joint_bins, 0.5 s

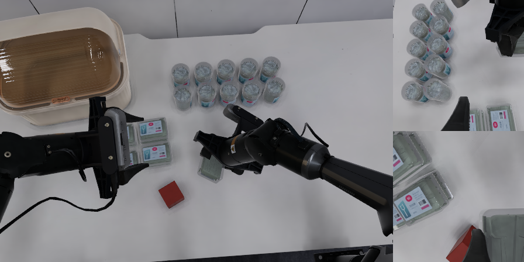R joints 41 100 -62 9 36 62, 275 -34 136, 16 35 -92, -43 -82 -38, 55. L joints -11 73 -59 -45 59 103, 268 119 308, 28 -67 -69, -93 -3 -35, 77. Camera 85 28 845, 34 -3 -94, -9 -100 0

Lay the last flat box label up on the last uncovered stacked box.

115 118 128 175 139 133 127 110 146 125 96 125 127 201
